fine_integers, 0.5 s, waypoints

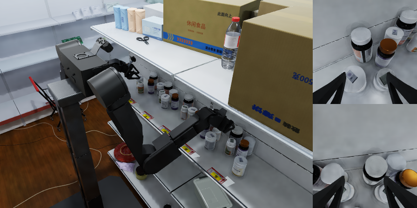R 509 -405 144, 81 -13 -57, -15 -99 0, 65. L 456 328 118, 76 -36 -54, -46 -88 -6, 67. Camera -298 -921 870, 49 67 -56, 81 -59 0
50922,-40485,14350,27152,-2082,14139,6546,45559,32774,11817,25230,-6615,14020,6734

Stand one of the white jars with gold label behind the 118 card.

52728,-43401,13014,27285,-2399,13660,6581,46174,35920,10145,25240,-6725,12641,6846
